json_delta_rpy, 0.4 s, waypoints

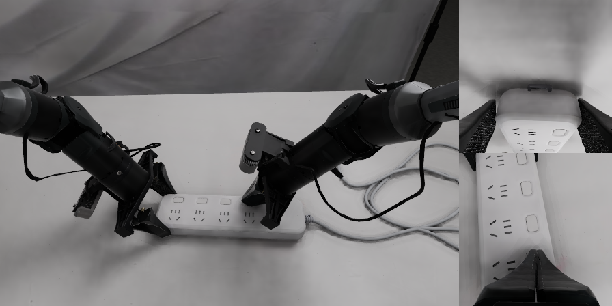R 351 -26 40, 13 58 -80, 98 -21 0, 0. L 339 121 21, -2 -52 -86, 100 -2 -2, 73. Camera 10 -8 465, 73 3 -68, 2 -100 -2

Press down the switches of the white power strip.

{"right": {"position": {"x": -1.6, "y": -42.5, "z": 13.6}, "rotation": {"roll": -0.9, "pitch": 0.9, "yaw": 0.2}}, "left": {"position": {"x": -0.3, "y": -0.1, "z": 0.1}, "rotation": {"roll": 0.1, "pitch": -0.1, "yaw": -0.1}, "grip": 0.32}}
